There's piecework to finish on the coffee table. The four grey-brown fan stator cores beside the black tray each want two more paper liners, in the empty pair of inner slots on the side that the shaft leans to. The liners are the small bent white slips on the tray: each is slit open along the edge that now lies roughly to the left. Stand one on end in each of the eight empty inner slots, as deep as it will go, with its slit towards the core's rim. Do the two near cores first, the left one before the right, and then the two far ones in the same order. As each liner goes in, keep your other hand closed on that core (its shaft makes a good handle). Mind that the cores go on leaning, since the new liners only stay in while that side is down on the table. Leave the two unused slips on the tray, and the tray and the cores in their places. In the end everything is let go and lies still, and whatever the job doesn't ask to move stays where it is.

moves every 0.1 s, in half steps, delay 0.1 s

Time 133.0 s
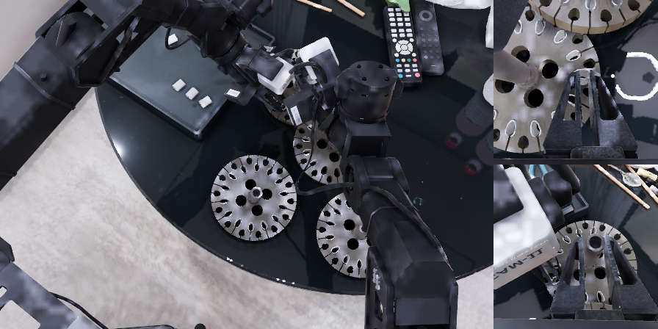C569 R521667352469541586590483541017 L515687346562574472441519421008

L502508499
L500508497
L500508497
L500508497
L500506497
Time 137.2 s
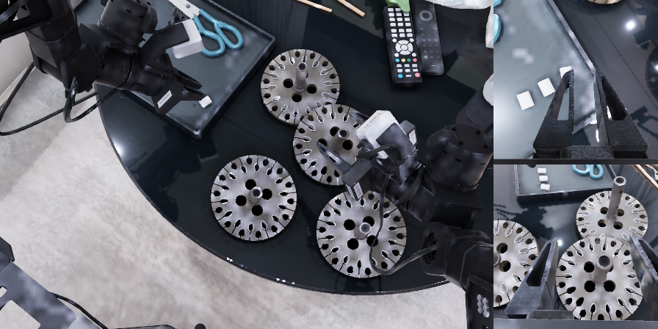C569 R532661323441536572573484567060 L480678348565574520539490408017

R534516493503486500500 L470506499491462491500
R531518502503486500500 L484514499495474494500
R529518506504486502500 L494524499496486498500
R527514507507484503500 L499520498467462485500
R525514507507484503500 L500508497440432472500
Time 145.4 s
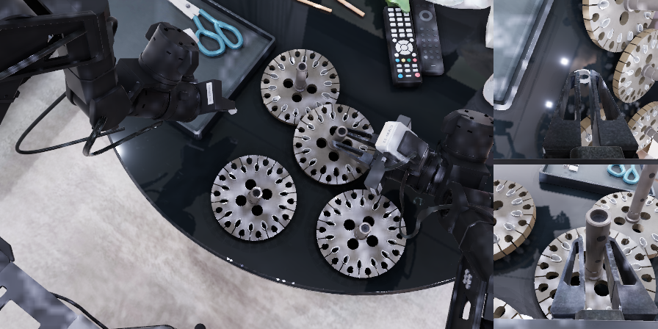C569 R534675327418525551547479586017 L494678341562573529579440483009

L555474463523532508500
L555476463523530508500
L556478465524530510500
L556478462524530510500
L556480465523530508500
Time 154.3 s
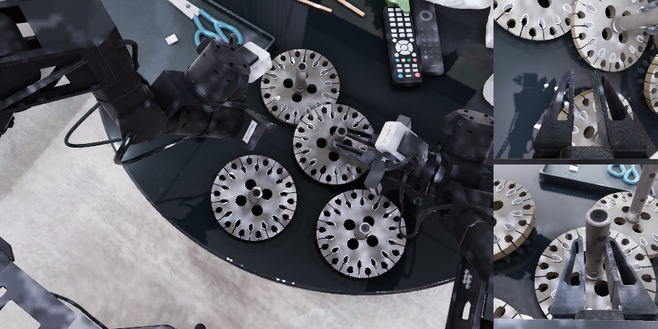C569 R533675327418525551547479586017 L508670330562574526565470430017

L445508530479468491500
L444508528479468491500
L447508529477468489500
L446508527477468489500
L444510528479468491500
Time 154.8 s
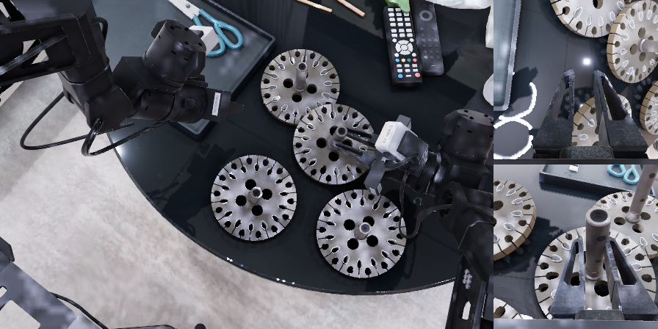C569 R533675327418525551547479586017 L494672338562573529578450461017

L446510527479468491500
L450508526477468489500
L450510524477470489500
L452512522477470489500
L454512521477468489500
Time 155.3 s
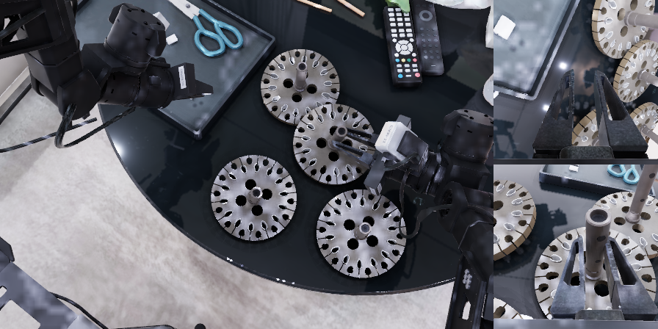C569 R533675327418525551547479586017 L484673345561572532578438490017

L456510522477468489500
L460510519477468489500
L460510519479468488500
L463510517478470486500
L465512516476470488500
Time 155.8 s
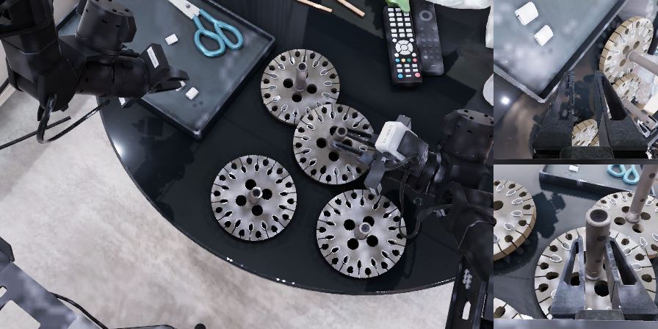C569 R533675327418525551547479586017 L473674351560572535567431527017

L467512516477470489500
L471510514479468488500
L475512513478468486500
L477516512478470486500
L487522509484480492500
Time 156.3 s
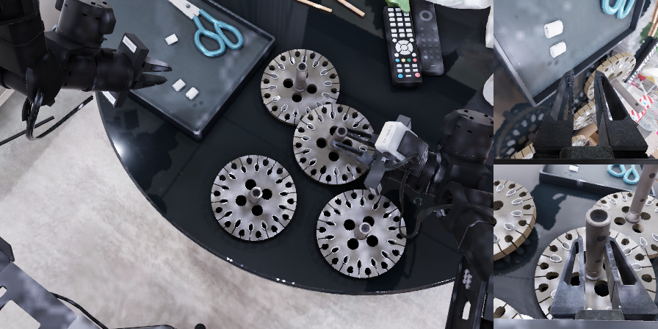C569 R533675327418525551547479586017 L466677355559572537547432557017

L497524507492490496500
L504518502496496498500
L503508500472464481500
L501500502444430464500
L502502499436422460500
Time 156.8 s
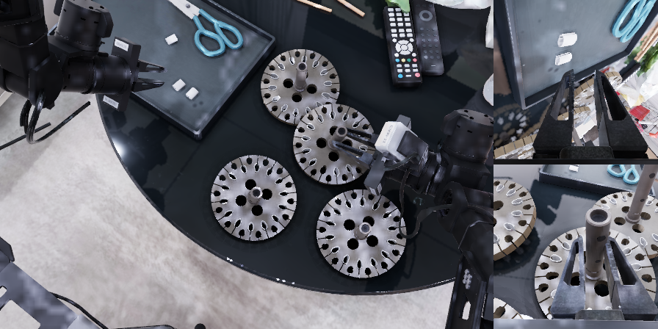C569 R533675327418525551547480586017 L465680356558572538521442579017

L500502497436424460500
L502502499436424460500
L499502498436422460500
L503508500465456479500
L506514501492492496500
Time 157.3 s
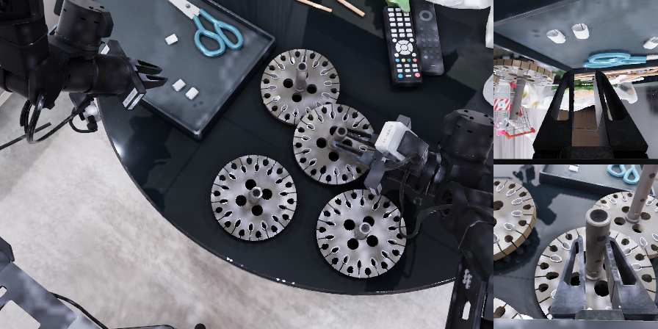C569 R533675327418525551547480586017 L465680357558572538447498585017

L504512499
L506510501
L506510501
L506512501
L506512501
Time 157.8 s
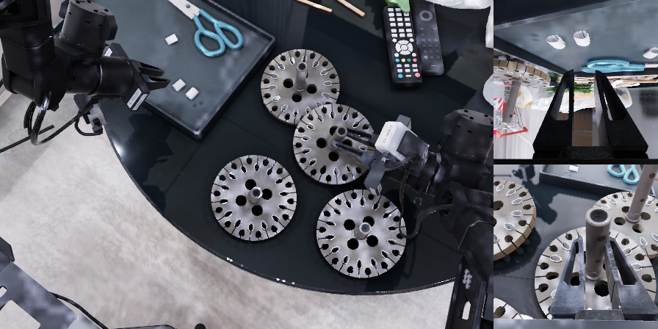C569 R533675327418525551547480586017 L466683357558572537446500584017

L506508501
L504508499
L503504500
hold
hold
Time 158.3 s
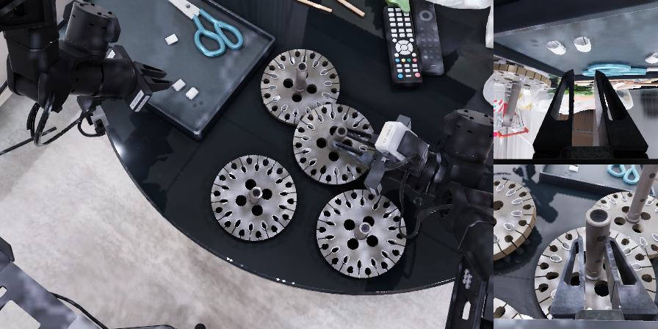C569 R533675327418525551547480586017 L466684357559572537446500584017

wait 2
L504518502
L509536506498498501500
L511540505
L511532505
L508520504
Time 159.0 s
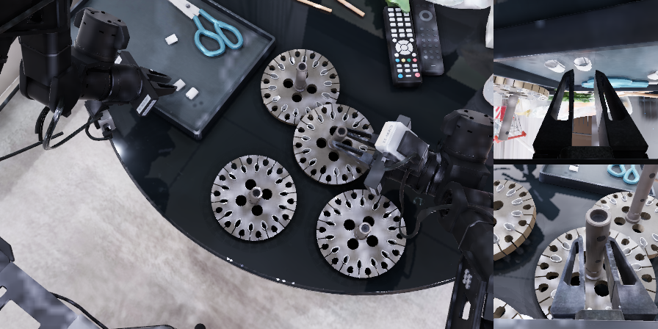C569 R533675327418525551547480586017 L468690358558573537446500584017

L505512504
L504510502
L504506502
L501506502
L501504502
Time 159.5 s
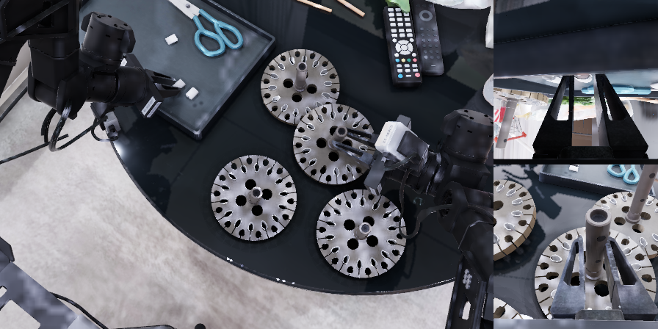C569 R533675327418525551547480586017 L469693359558573537446500584017

L501502502500500500489
L500502500500500500489
L500502500500500500495
hold
hold
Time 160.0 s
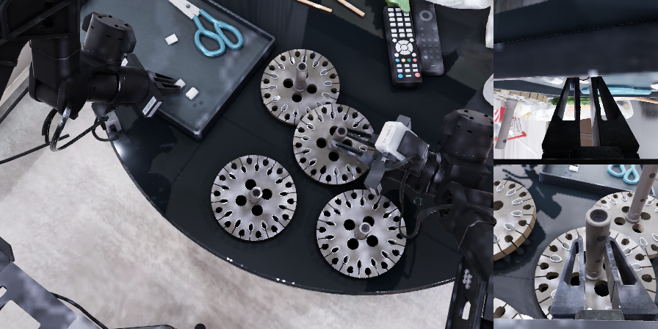C569 R533675327418525551547480586017 L469693359558572537446500584010

hold
L499490498
L499476498
L500452500
L502432503
L501452502
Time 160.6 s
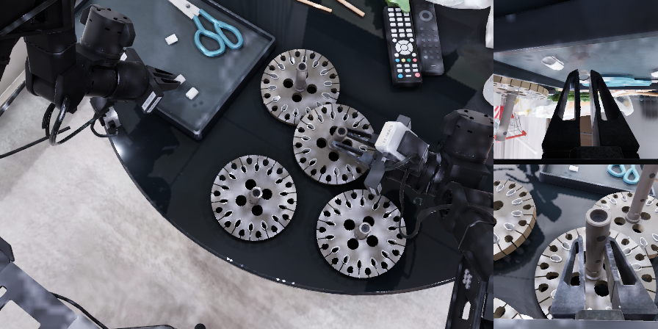C569 R533675327418525551547480586017 L470688359558572537446500584010

L500480500
L498500497
L498502497
hold
hold
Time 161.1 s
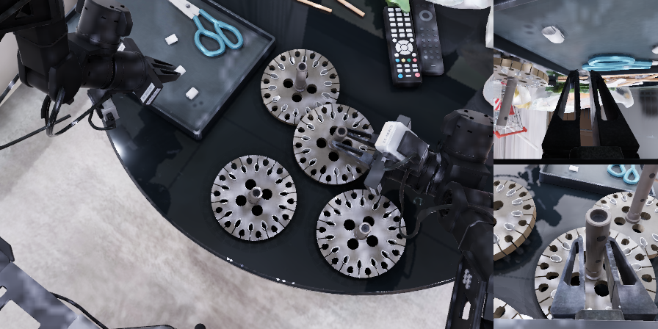C569 R533675327418525551547480586017 L470683360558572538446499584010

hold
L499500498527534517500
L499500498556568536500
L500500500564578540500
L500500500564578540500
L500498500564578540500
L500500500561576540500
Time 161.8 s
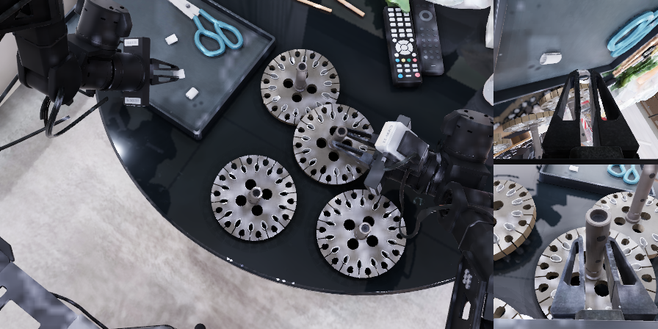C569 R533675327418525551547480586017 L470683359558572538504451587009

L500500500561576540500
L501498502564578540500
L501498502564578540500
L501500502564576540500
L501500502564576540500
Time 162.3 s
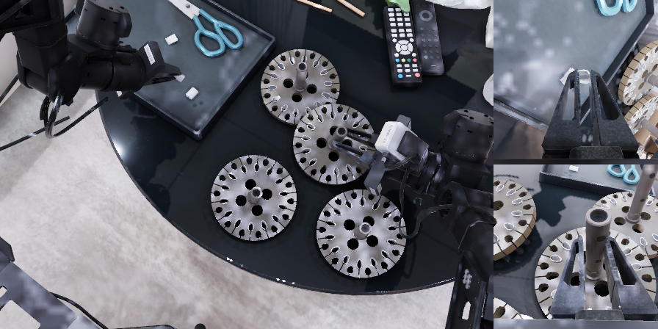C569 R533675327418525551547480586017 L470683359558572538575434509009

L500500500562578542500
L523498484540558528500
L549494469519538516500
L566490458514536512500
L570486460515536511500
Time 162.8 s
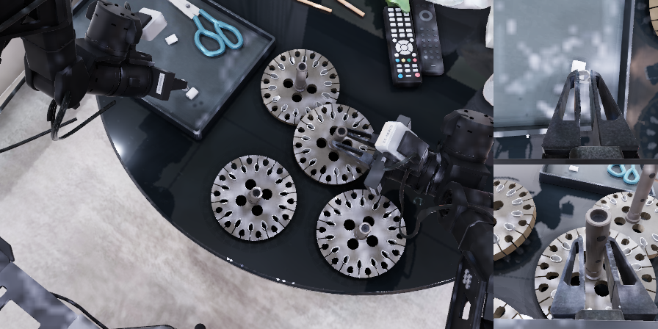C569 R533675327418525551547480586017 L474684354558574533576464446009

L567486464515534511500
L566488462514536509500
L568486461516536508500
L566488462516536508500
L570488460515536507500
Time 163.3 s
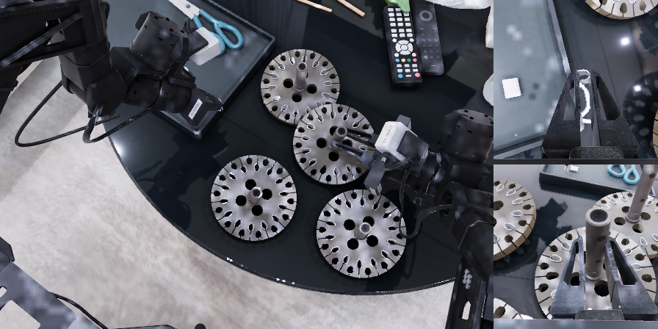C569 R533675327418525551547480586017 L488683345559577525561478423009

L567488464515536507500
L567486464515536507500
L566486465515536504500
L561486466515536504500
L558490468515536504500
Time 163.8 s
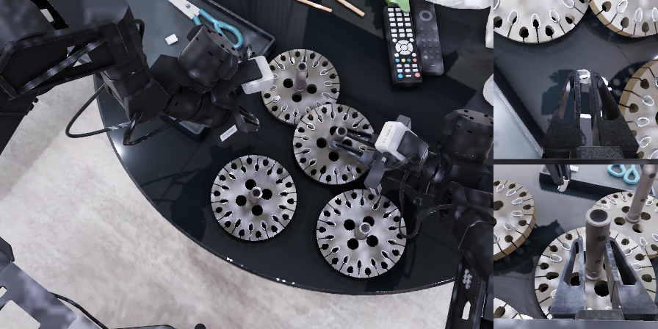C569 R533675327417525551547480586017 L504681335560578514530494405009

L555490470515536504500
L552492470514534502500
L548496470514534502500
L546496472514536502500
L543498474513536501500
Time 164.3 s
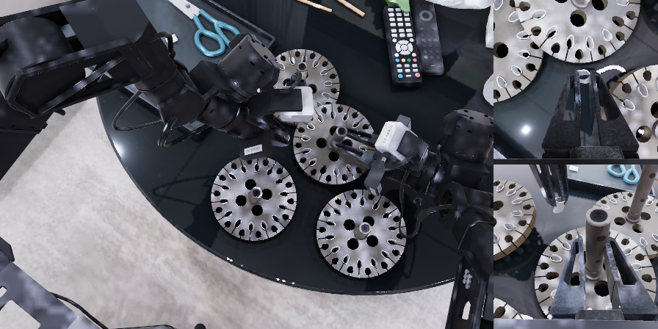C569 R533675327417525551547480586017 L516679327560580506499508400009

L541498478514536499500
L538502480514536499500
L535506480513536498500
L522502489506522498500
L517508493504516499500
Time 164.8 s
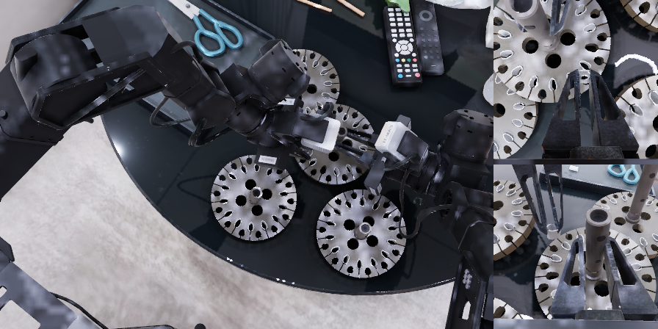C569 R533675327417525551547480586017 L524680322560580496468519407009

L517510493509518499500
L513510493506514498500
L510512493500506500500
L509510496
L509510496
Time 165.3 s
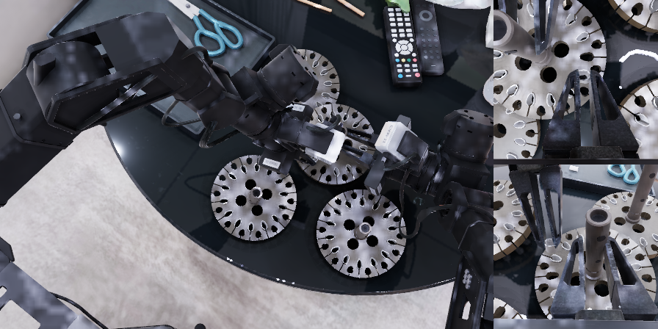C569 R533675327417525551547480586017 L526682320560580493459523411009

L511510495
L509510496
L509508496
L508506497
L507502500
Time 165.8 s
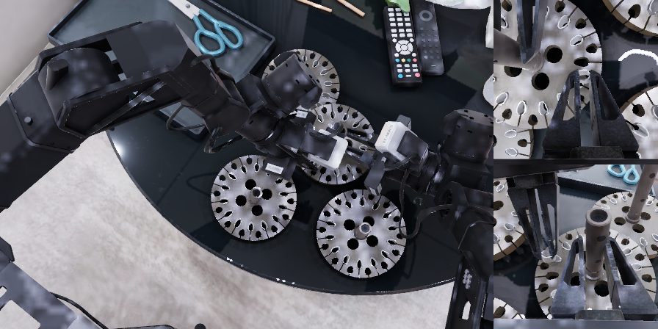C569 R533675327417525551547480586017 L527685319559580492459522412009

L506500501
L504498502
hold
hold
hold
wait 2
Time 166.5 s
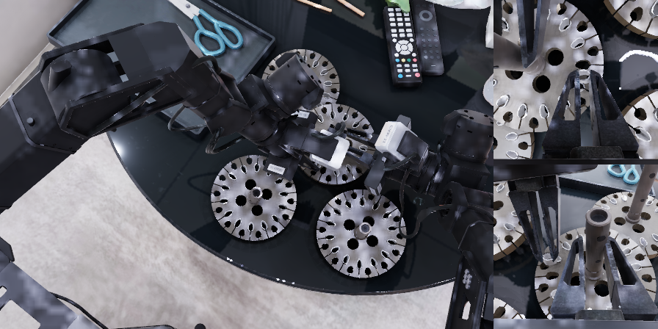C569 R533675327417525551547480586017 L528685319560580492459522412009

hold
L505502496
L508506494
L509506491
L507508493
L506510495
L506508498
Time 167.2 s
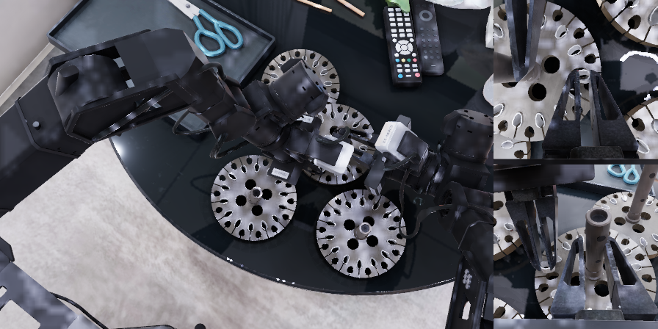C569 R533675327417525551547480586017 L530686318560580492459522412009

L502504499
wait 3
L498500504
L497504507
L499504506
L500506503
L501506502
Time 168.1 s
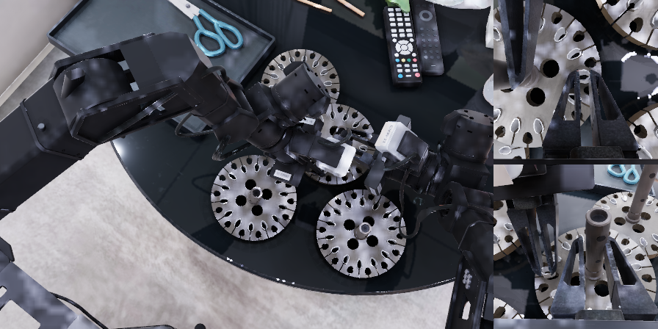C569 R533675327417525551547480586017 L531687318560580492459522412009

L500508500
L502508499
L500508497
L499510498
L499510498
